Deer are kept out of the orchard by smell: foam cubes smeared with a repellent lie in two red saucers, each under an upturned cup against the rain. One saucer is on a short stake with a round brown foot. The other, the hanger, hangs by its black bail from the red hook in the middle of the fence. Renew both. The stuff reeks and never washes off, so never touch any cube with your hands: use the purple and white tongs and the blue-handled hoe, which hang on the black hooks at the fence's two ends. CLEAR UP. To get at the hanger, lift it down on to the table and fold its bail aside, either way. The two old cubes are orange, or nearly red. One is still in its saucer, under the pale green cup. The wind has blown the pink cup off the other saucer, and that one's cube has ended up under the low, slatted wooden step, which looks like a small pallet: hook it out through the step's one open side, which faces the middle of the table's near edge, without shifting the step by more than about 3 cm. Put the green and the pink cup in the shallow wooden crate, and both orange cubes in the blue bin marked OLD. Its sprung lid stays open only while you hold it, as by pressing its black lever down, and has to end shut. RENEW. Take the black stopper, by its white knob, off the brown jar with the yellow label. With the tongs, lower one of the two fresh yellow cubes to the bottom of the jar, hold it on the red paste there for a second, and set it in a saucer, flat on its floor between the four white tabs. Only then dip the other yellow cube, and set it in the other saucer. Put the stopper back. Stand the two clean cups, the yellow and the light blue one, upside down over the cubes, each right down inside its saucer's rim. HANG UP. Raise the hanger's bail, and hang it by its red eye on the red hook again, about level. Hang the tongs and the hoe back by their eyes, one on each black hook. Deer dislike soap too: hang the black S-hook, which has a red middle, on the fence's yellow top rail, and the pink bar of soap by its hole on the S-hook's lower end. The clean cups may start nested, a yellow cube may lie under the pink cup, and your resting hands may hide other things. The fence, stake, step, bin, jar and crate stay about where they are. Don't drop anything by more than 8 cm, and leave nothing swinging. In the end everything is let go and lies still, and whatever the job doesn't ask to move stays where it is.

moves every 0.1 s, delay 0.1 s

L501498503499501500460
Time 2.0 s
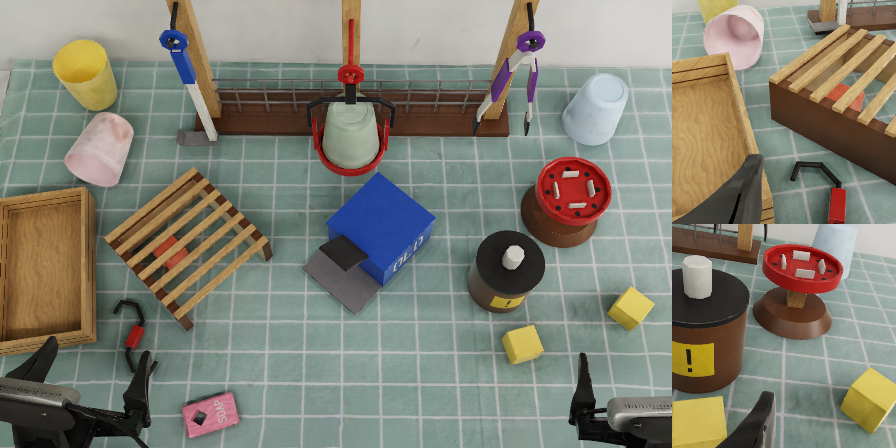C565 R577686297508534594598482498101 L429689300513534593599501486101

L503496506499501500460
L506490514499502500460
L508483522500503500478
L511476531503504500491
L513472536506505500500
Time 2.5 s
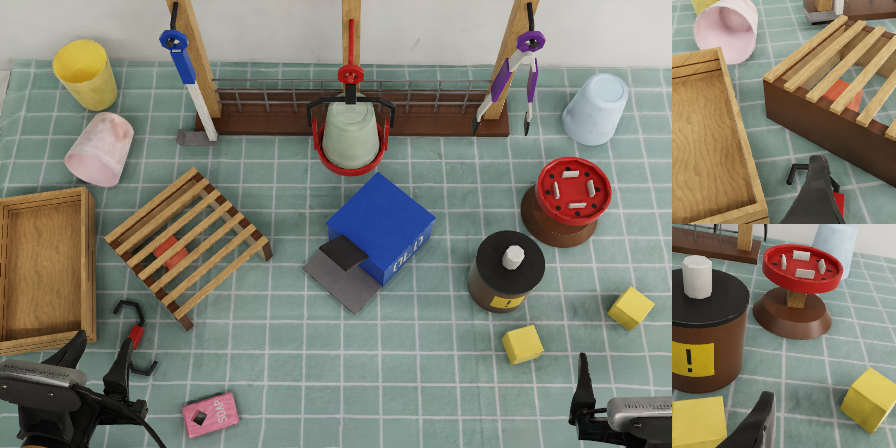C565 R577686297508534594598482498101 L431688304514539591599502484047

L514470542509504501500
L515469546510504501500
L517468553512503501500
L518466557512502501500
L518464564511497499500
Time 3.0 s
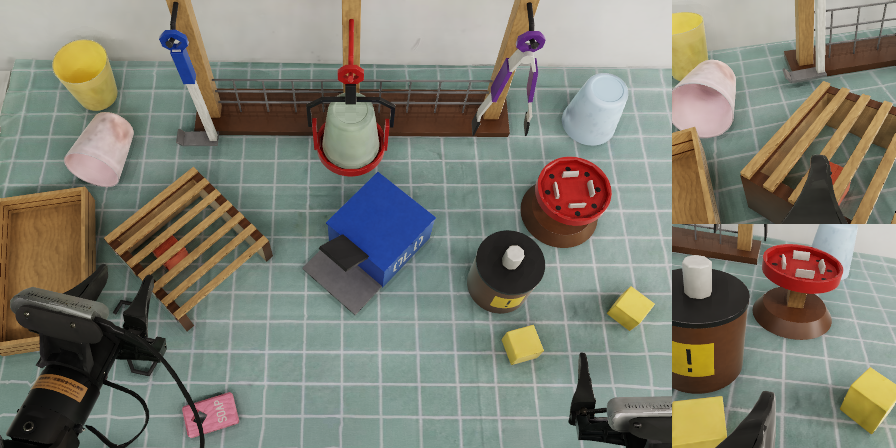C565 R577686297508534594598482498101 L438680321520532593597505478046

L519463568509493496500
L518465569505488495500
L516468568502485493500
L514475566500485493500
L512481564499486493500
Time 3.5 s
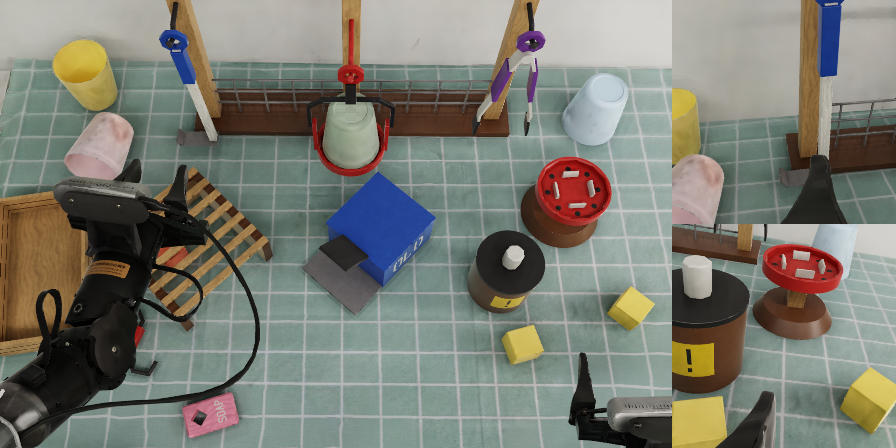C565 R577686297508534594598482498101 L447667348511526596599500489046

L507491552499491496500
L503499540500495498500
L501502523
L500500511
L500497505
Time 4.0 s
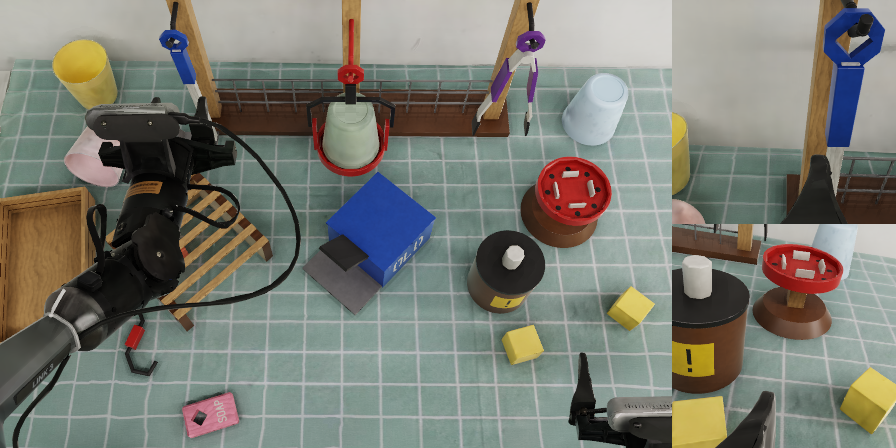C565 R577686297508534594598482498101 L450666365503527596600496498046

L500496504
L500497503
L500497503
L500497503
L500498502
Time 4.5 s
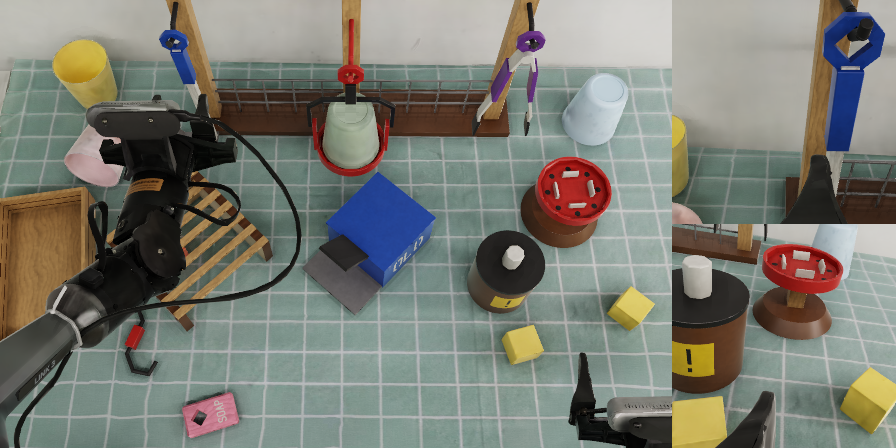C565 R577686297508534594598482498101 L450666366503527596600495499046

hold
hold
hold
L498501510
L496503520501499501500
L496506531
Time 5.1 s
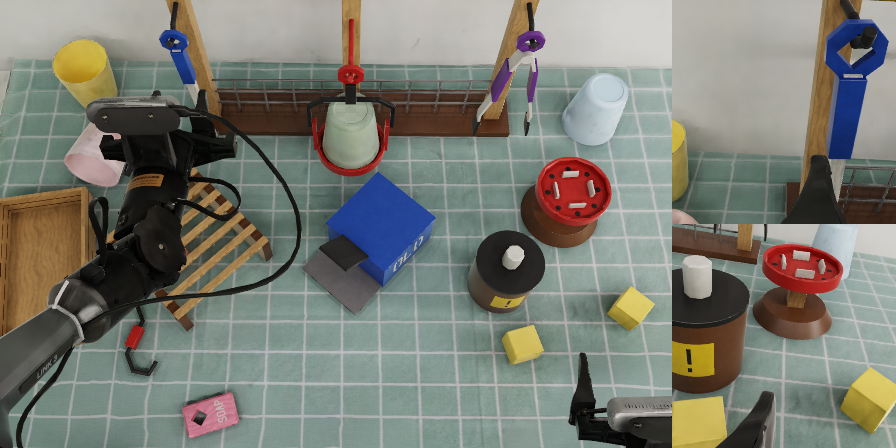C565 R577686297508534594598482498101 L450665368502526596600495499046

L497508537
L499507534
L501507528
L502506515
L502504506
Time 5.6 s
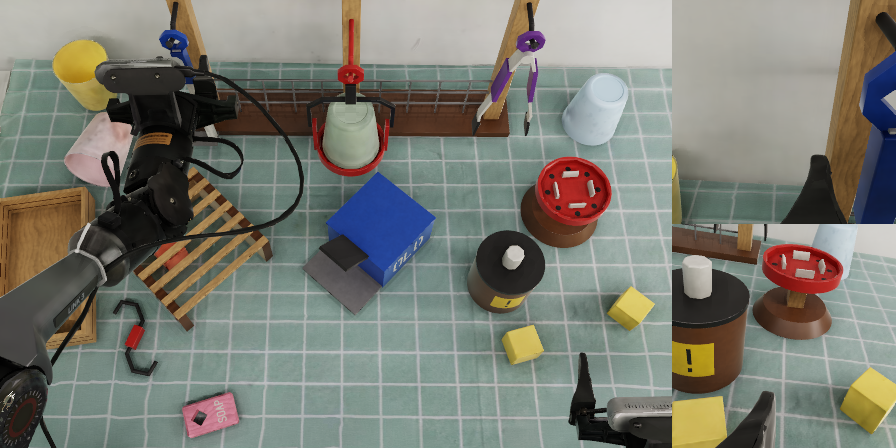C565 R577686297508534594598482498101 L449668381501525597600496500046

L502502501
hold
hold
L501502499
L501502499
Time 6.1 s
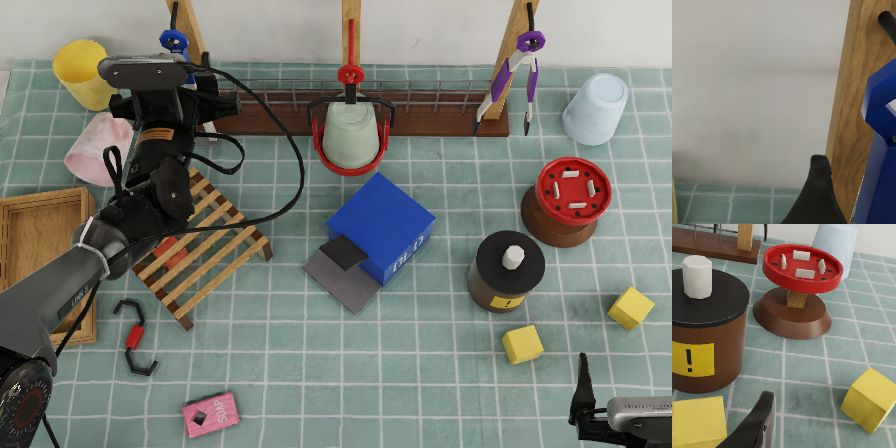C565 R577686297508534594598482498101 L449668382501525597600496500046

hold
hold
hold
L500500500500499500460
L500500500500499500460
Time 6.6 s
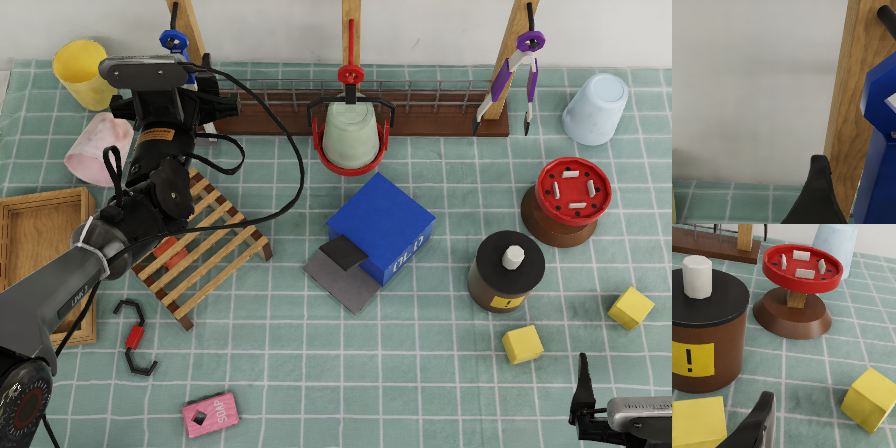C565 R577686297508534594598482498101 L449669382501526597600496500039

L500500500500499500469
L499499500500500500486
L499500500500500500486
L500500500500500500486
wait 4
L500495496
L499491493
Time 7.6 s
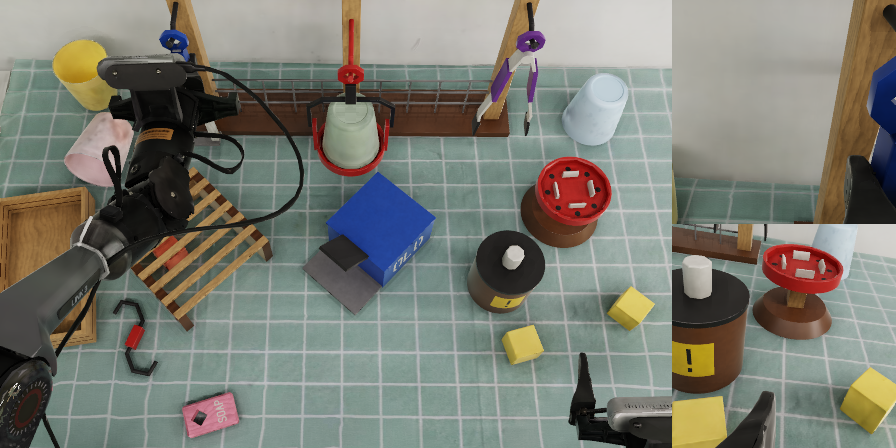C565 R577686297508534594598482498101 L449669382501526597600496500015

L499489486
L500486481
L501484477
L502481475
L502474475
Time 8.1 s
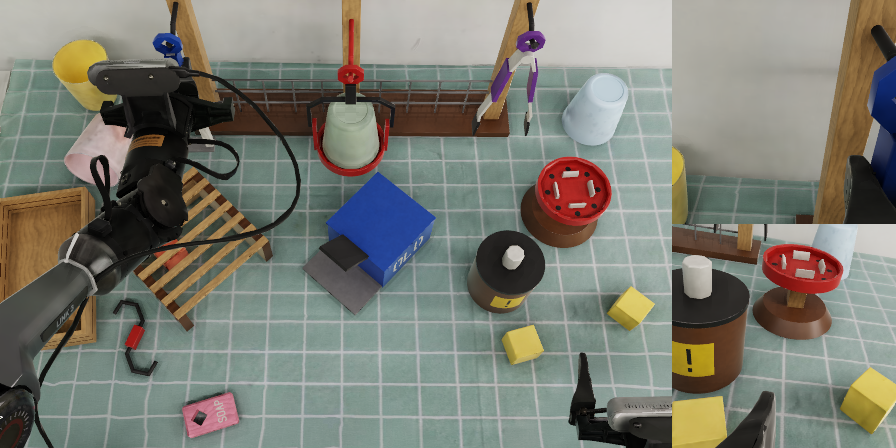C565 R577686297508534594598482498101 L448665377500526596600496501015

L501468476
L508470473501505505490
L516474470502510510490
L527485466501519516490
L535495463500525520490
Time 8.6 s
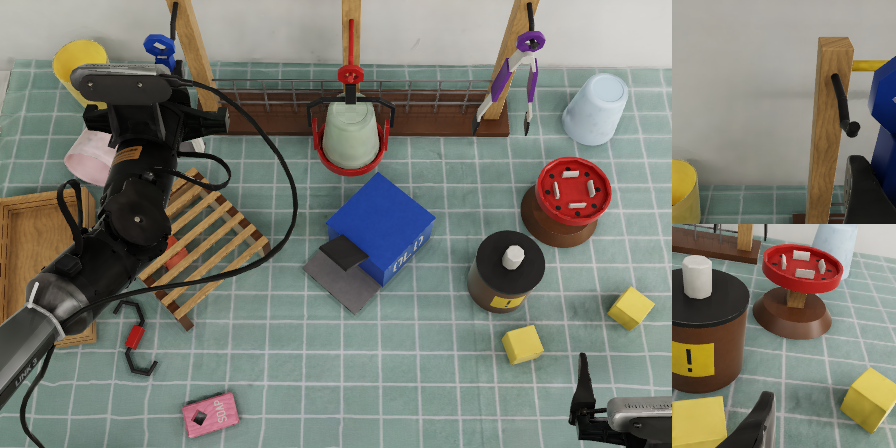C565 R577686297508534594598482498101 L451653367504524597600502495015

L538503463497530522490
L538505463494532522490
L535507463493534521490
L532508463493534520490
L530508462495534519490
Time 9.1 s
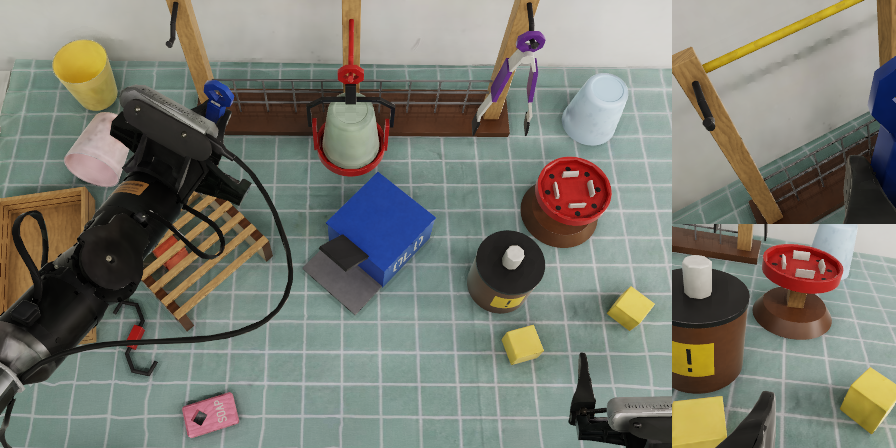C565 R577686297508534594598482498101 L465654353536536586584527454015

L529506462497534518490
L529507460498533519490
L528509460499532521490
L526513459500530524490
L525516458500529526490
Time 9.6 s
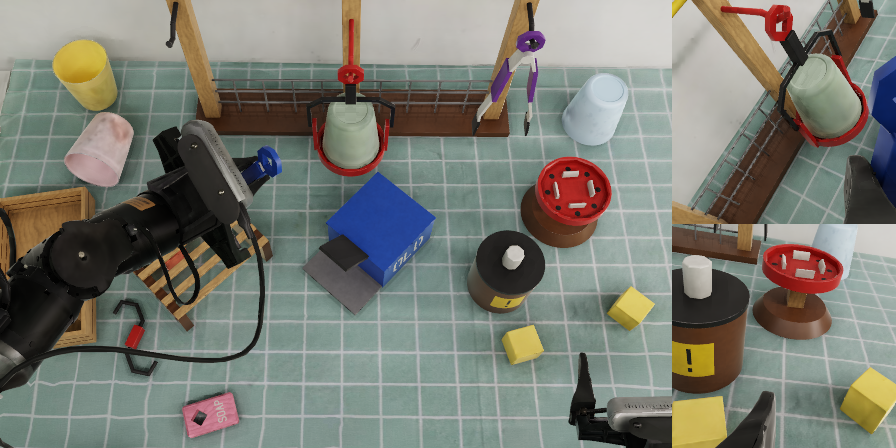C565 R577686297508534594598482498101 L476659338558553562545543421015

L524519456500528527490
L522522457500526527490
L520525457500525527490
L518527458500524528490
L517530458499524529490
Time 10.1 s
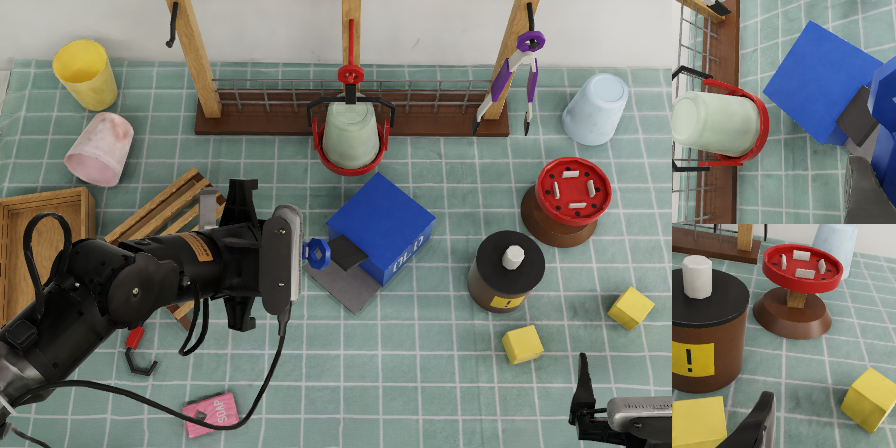C565 R577686297508534594598482498101 L485668320554574540492552415015

L515532458499523530490
L514534458499521531490
L514535458500519532490
L513541460499515533490
L512546461498512534490
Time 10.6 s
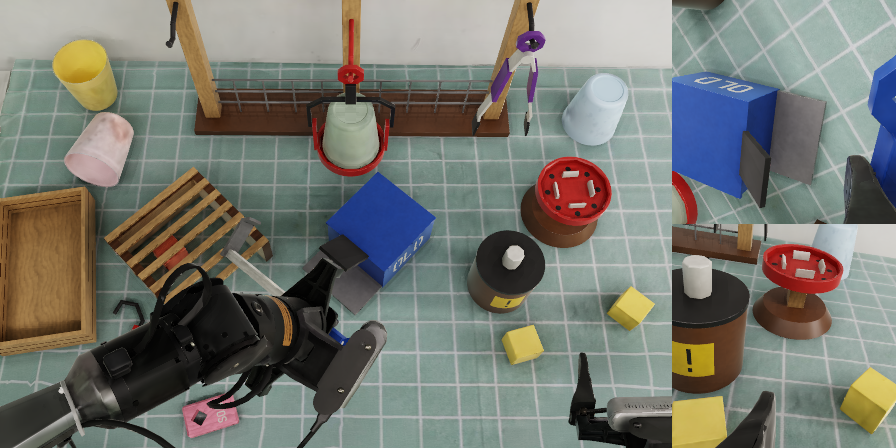C565 R577686297508534594598482498101 L493681302529592526444538426015

L506548473497507528490
L501545484496503522490
L497541496495500517490
L496538501494500514490
L496535503494500512490
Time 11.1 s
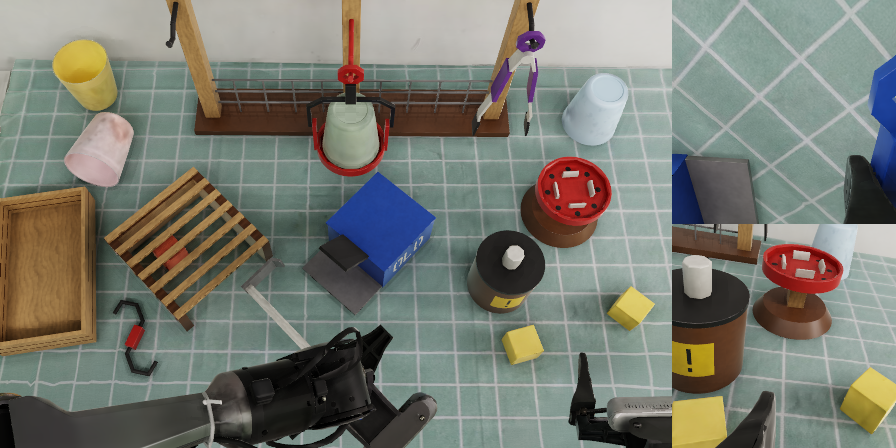C565 R577686297508534594598482498101 L496700293499598520429513431015

L495532503494500511490
L496520502496500508490
L497510500498500504490
L497503499
L497501499
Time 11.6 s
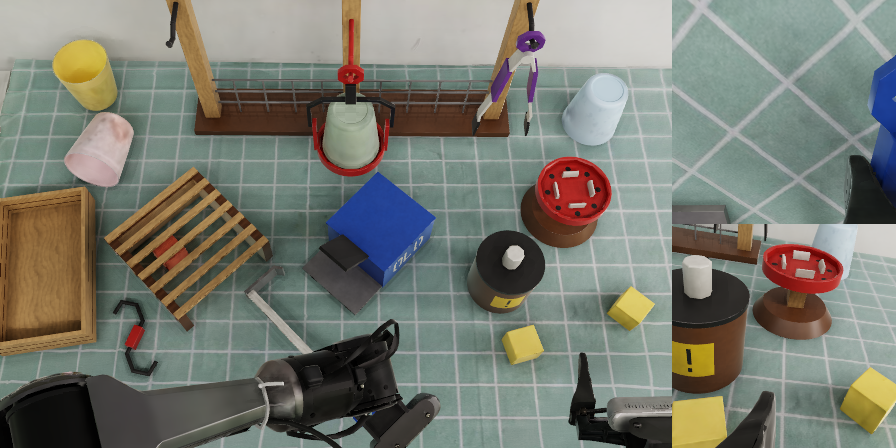C565 R577686297508534594598482498101 L495710294489598516428503431015

L497501498
L497501498
L497501499
L497501499
L498500499
L498500499
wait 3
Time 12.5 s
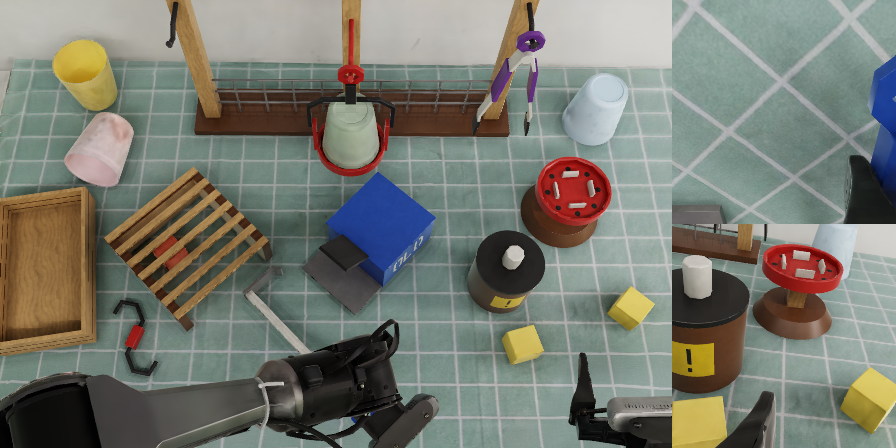C565 R577686297508534594598482498101 L495710294488598515428502431015

L500503499
L500506500
L500507500
L500507500
L501507500
L502506501
L502506501
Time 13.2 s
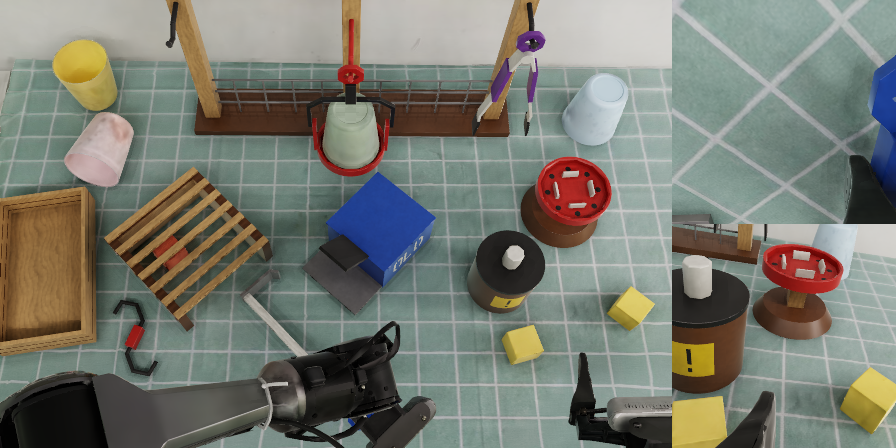C565 R577686297508534594598482498101 L494711293486598514428500431015

L502506501
L502506501
L502507501
L502507502
L501506502
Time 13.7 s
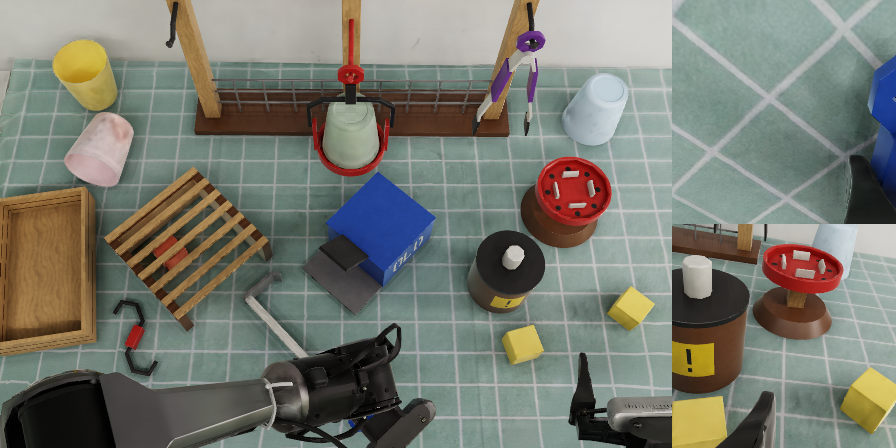C565 R577686297508534594598482498101 L494713293486598514427500431015

L501507501
L501507501
L500500500500500500490
hold
hold
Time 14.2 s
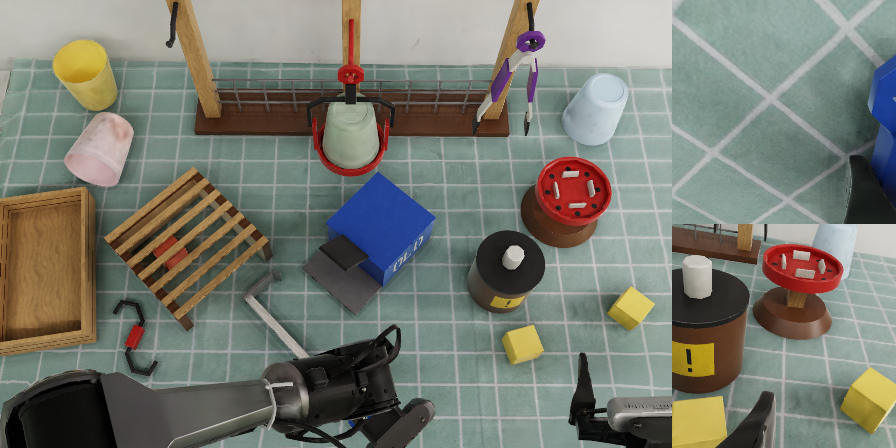C565 R577686297508534594598482498101 L494714294486598515428500431015

hold
L497500505502498501490
L494499509503496503490
L485499517503497503490
L478499524502498502490
L474498527
L473498528
L475497528502502499490
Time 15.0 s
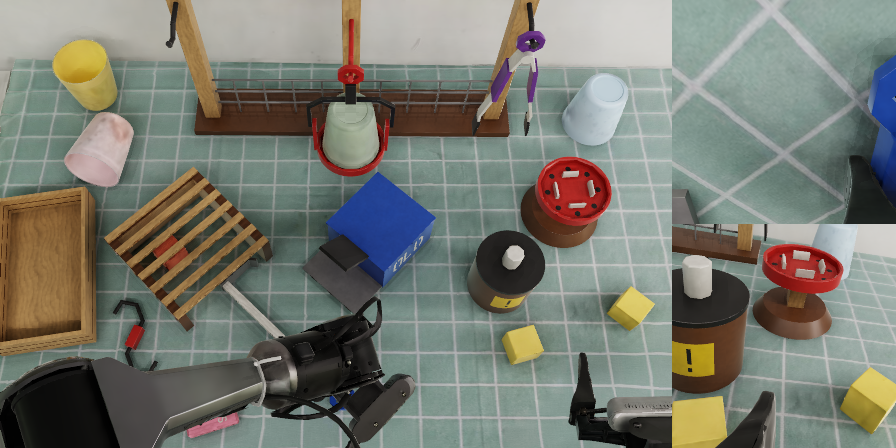C565 R577686297508534594598482498101 L486714300482597514431498427015

L476496528503502499490
L476496528503502498490
L476496529503502498490
L476496528502502499490
L476496528502502499490
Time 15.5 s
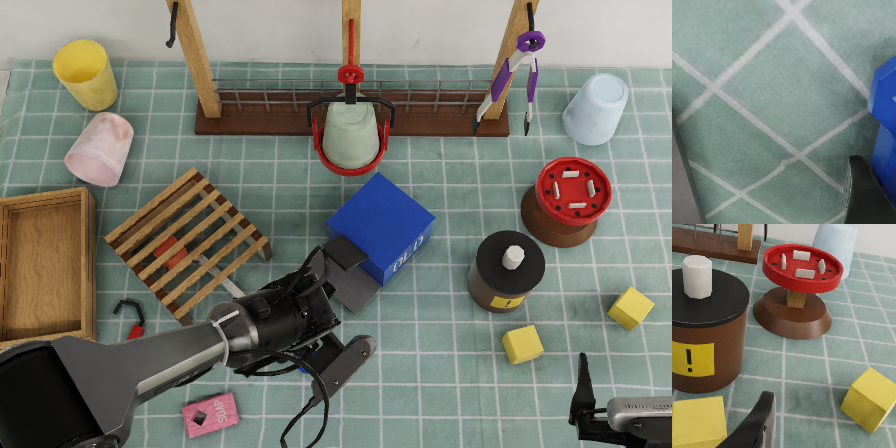C565 R577686297508534594598482498101 L476714311482597514431498427015

L479496524502503499490
L482496521503503499490
L488492515503502499490
L493488511503502499490
L497483507502502499490
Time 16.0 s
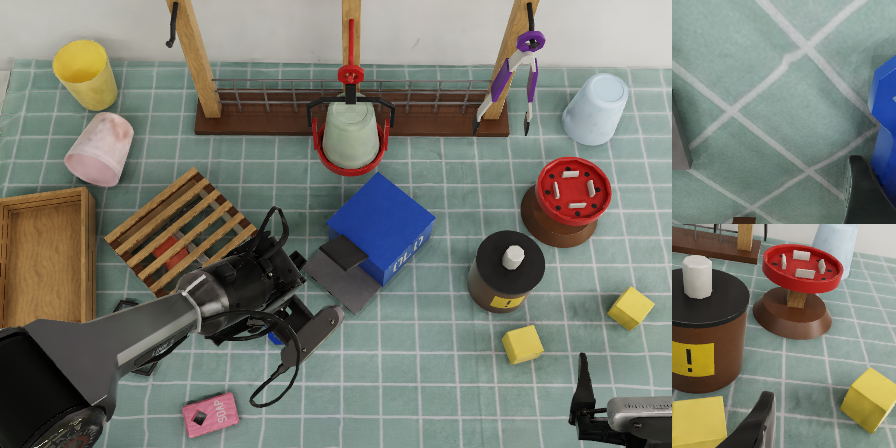C565 R577686297508534594598482498101 L468714319482597514431498427015

L500480505
L500483504
L500488503
L501493502
L501494502
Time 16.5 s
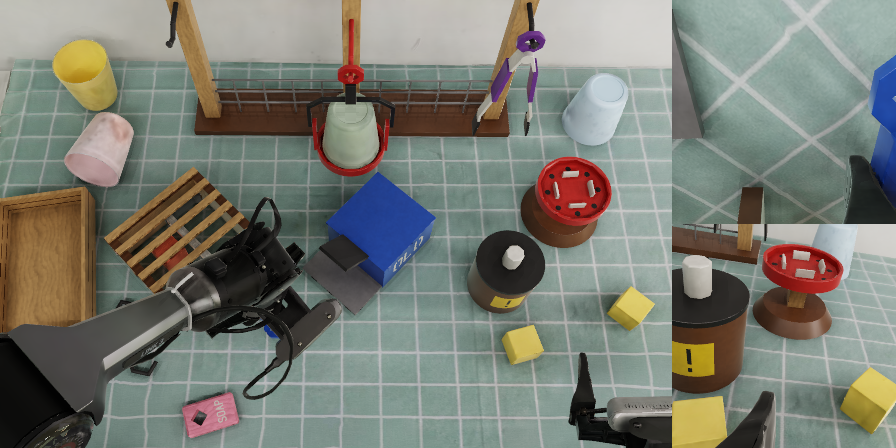C565 R577686297508534594598482498101 L468710320482597515430498429015

L501494503
L501495502
L501496501
L500498501
hold
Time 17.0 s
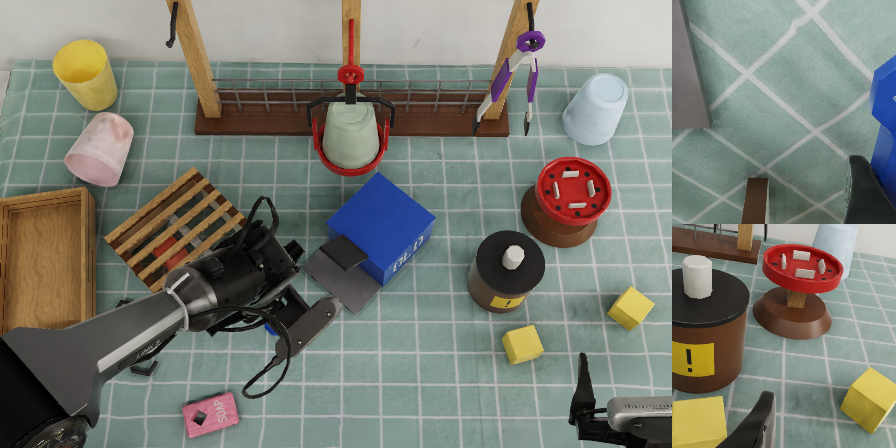C565 R577686297508534594598482498101 L468709321483597516430500429015

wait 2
L495499495
L490499490499501500490
L486500486
L484502484
L484503483
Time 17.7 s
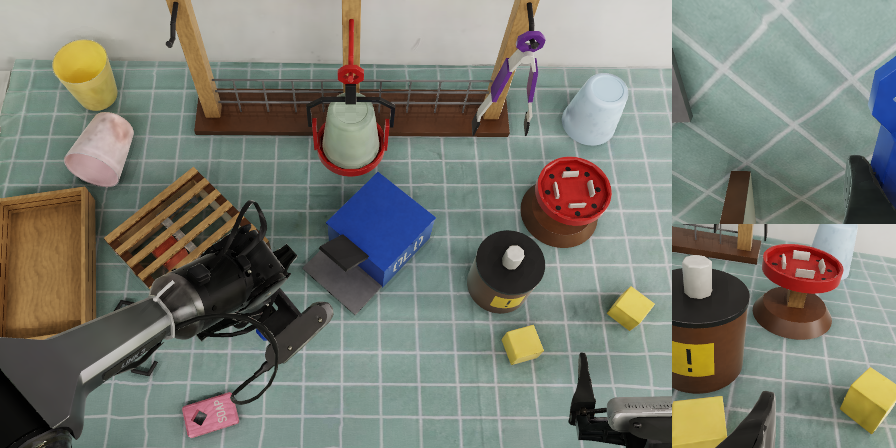C565 R577686297508534594598482498101 L465707318483597516429499430015

L485503484
L485504484
L486504485
L490511489
L494517494
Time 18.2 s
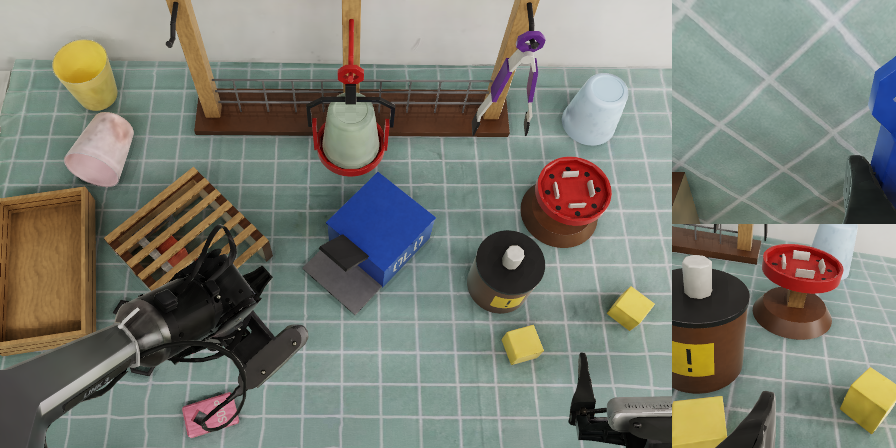C565 R577686297508534594598482498101 L458708312483597515429498430015

L502517495
L506515495
L513512488
L519510481
L523508475
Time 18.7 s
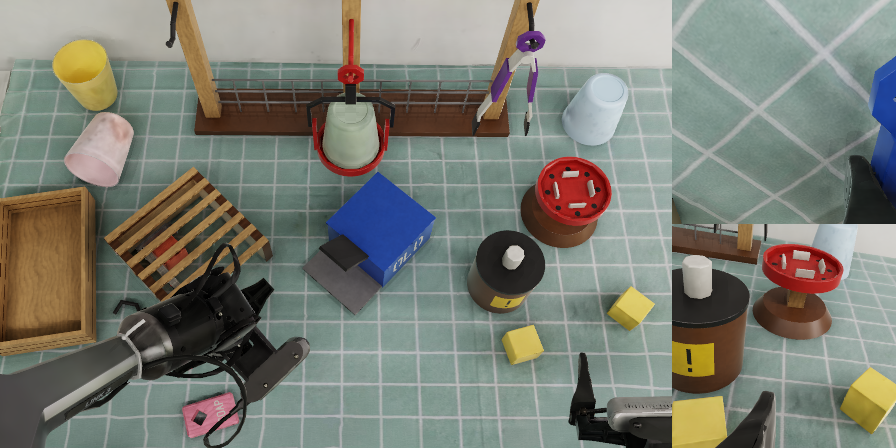C565 R577686297508534594598482498101 L461711309484597516429500429015

L525507473
L525507471
L525506470499499502490
L526505471
L527504471
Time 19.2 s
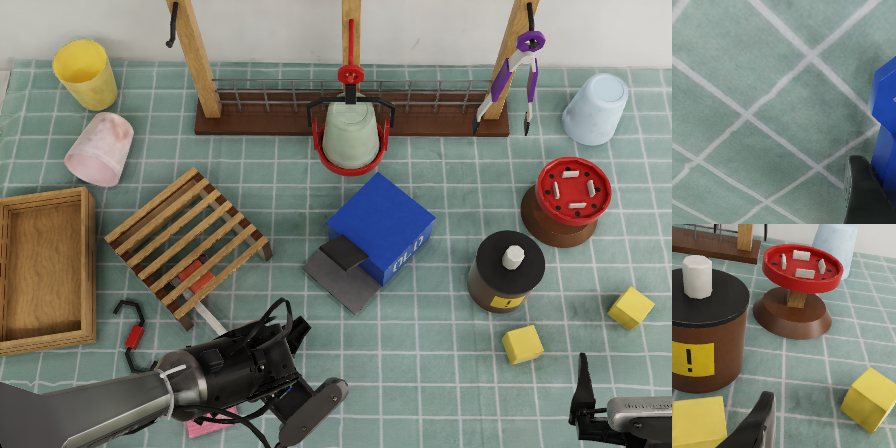C565 R577686297508534594598482498101 L472712298485597517428501430015

L526504471
L526504470
L524504473499498502490
L522504475499498502490
L513504484
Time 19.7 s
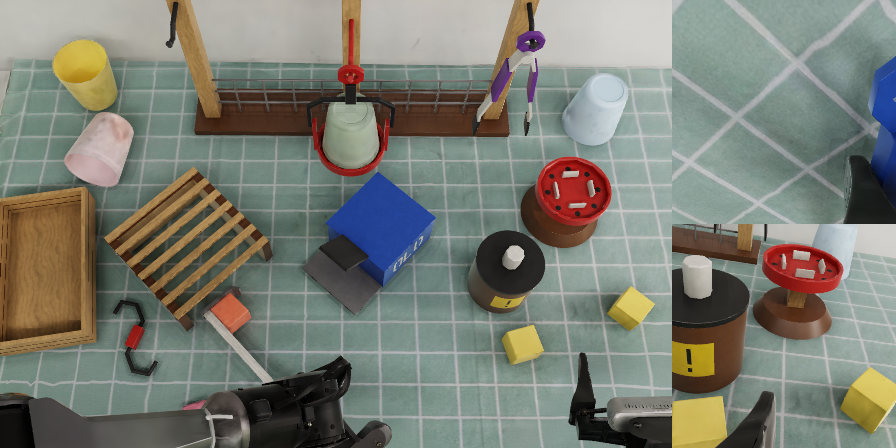C565 R577686297508534594598482498101 L483712287485597517428501431015

L505505491
L500505496
L499505497
L499505497
L499504497
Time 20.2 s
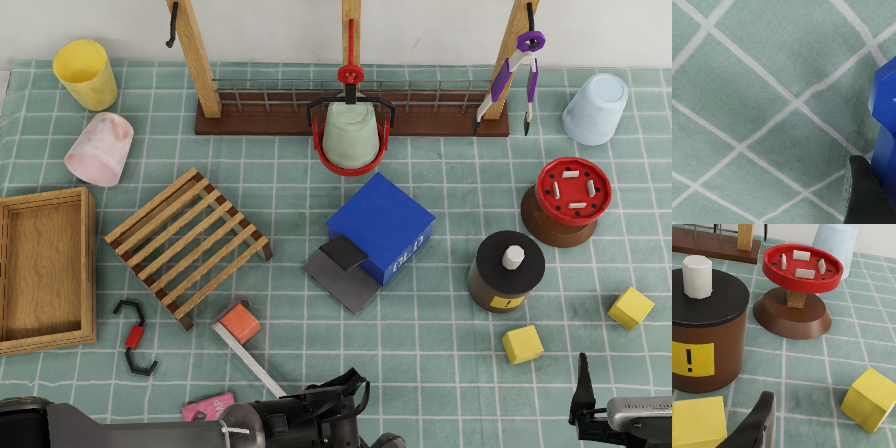C565 R577686297508534594598482498101 L485712284484597517429501430015

L499503498
L499502498
hold
hold
hold
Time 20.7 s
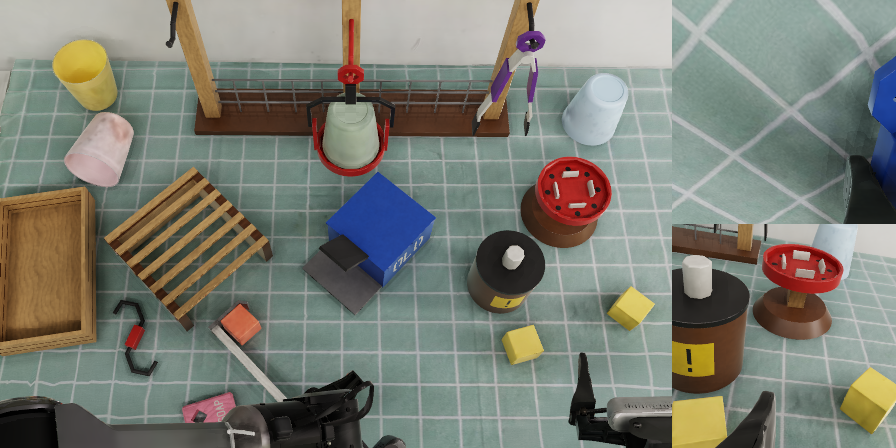C565 R577686297508534594598482498101 L485713284483597517429500429015

hold
L497490501501500497490
L495479502503500494490
L495462502506500488490
L496451502509500484490
L495444514509495481490
L494441526509490480490
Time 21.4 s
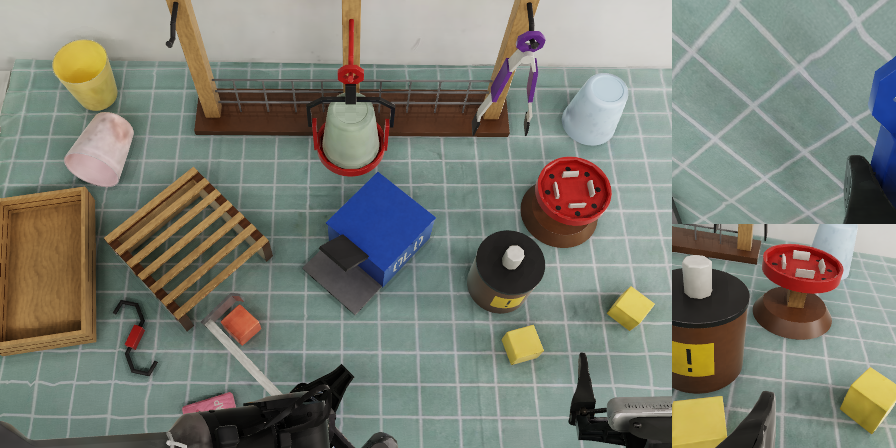C565 R577686297508534594598482498101 L485701284497598521431513429015

L492447540506483477490
L491452549504479474490
L491458552503477471490
L493459552503477469490
L493460553505477468490
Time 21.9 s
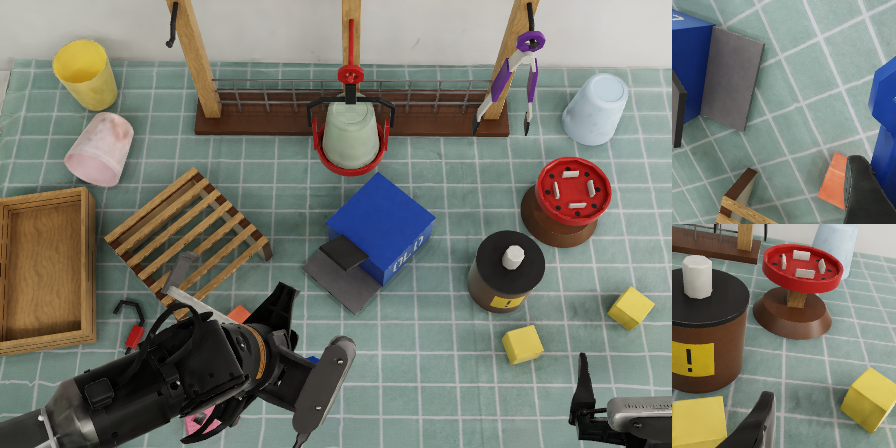C565 R577686297508534594598482498101 L480683300519594528462533414015

L492459553506477468490
L489459553507477468490
L487458553508476468490
L485458553508476469490
L483458553508475469490
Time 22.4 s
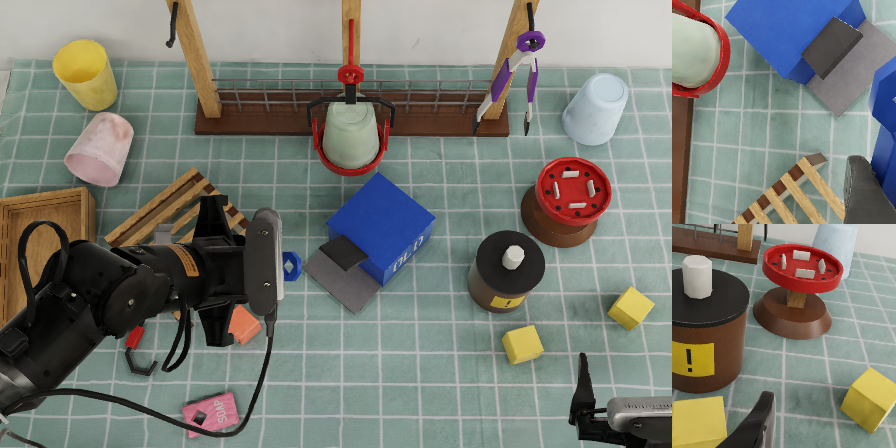C565 R577686297508534594598482498101 L475671320544581540509540409015

L480460552508475469490
L479462551508474470490
L476467550508473471490
L473472549506472472490
L471478547506470475490
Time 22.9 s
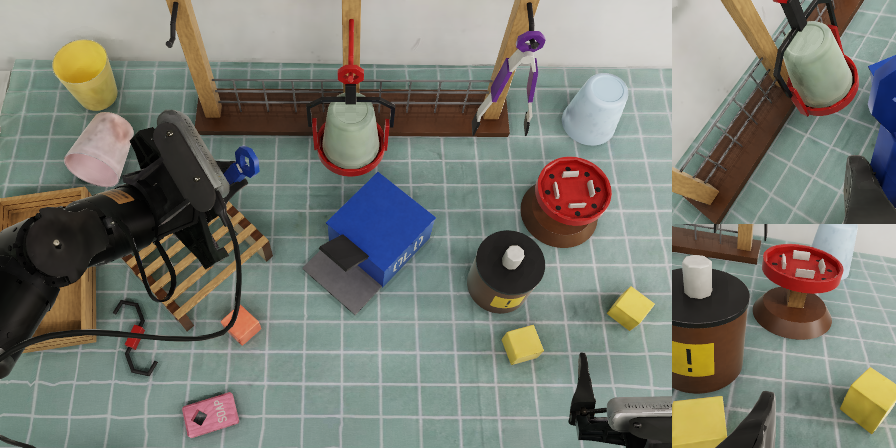C565 R577686297508534594598482498101 L468658340555556562556530423015

L470483546506468477490
L469487543506465480490
L468490541506464482490
L468493537508463482490
L468495535509463483490
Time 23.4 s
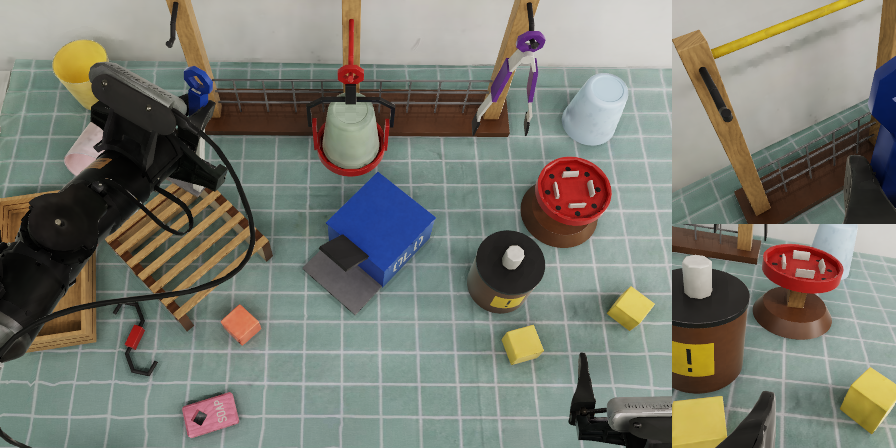C565 R577686297508534594598482498101 L459653357536537586590511457015

L470499532510466484490
L471503530510469487490
L479511524507479492490
L486515519505488496490
L491515516504495499490
